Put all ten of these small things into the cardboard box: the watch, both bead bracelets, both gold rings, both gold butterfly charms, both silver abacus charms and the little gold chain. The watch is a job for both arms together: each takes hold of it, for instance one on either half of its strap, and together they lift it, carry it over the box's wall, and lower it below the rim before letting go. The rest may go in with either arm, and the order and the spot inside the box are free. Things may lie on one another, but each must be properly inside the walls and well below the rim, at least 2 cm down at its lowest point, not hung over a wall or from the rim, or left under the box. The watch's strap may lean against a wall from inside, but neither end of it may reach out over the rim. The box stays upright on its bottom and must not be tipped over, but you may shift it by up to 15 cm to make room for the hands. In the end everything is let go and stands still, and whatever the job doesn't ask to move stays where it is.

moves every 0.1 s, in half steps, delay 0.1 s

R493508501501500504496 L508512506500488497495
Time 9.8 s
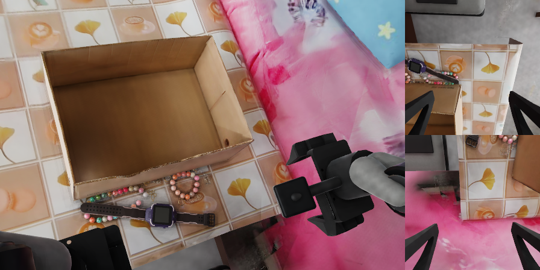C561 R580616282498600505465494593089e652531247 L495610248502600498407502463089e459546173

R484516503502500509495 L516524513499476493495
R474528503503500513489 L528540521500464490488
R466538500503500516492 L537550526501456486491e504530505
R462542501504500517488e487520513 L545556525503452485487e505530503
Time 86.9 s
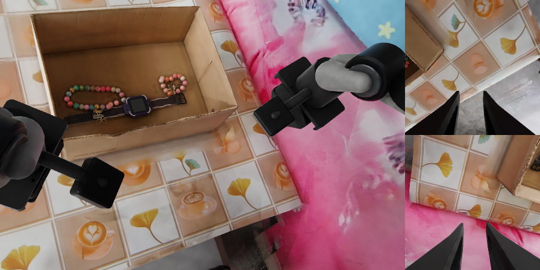C561 R573616313500600501439499579027e636529259 L480616279499600501472501404028e464535193

hold
hold
hold
hold
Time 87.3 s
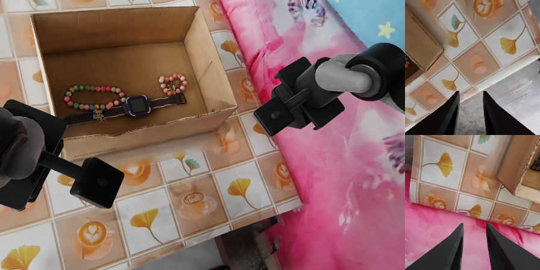C561 R573616313500600501439499579027e636529259 L480616279499600501472501404028e464535193

done
